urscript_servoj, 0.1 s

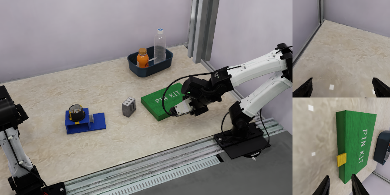R joints 67 55 29 -38 32 -40, 163 -241 82, 62 14 -77, 76 12 64, 37. L joints 14 90 22 44 13 -10, 384 451 82, 92 -1 -40, 9 -97 24, 94. Camera -643 245 909, 72 -27 -64, -36 -93 -1
servoj([1.1739, 0.9517, 0.5006, -0.6674, 0.5512, -0.6989]) # right
rq_move(156) # right
servoj([0.2362, 1.5674, 0.3829, 0.7686, 0.2200, -0.1751]) # left
rq_move(0) # left

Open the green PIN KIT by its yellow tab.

servoj([1.1419, 0.9750, 0.4601, -0.6027, 0.5612, -0.7442]) # right
rq_move(157) # right
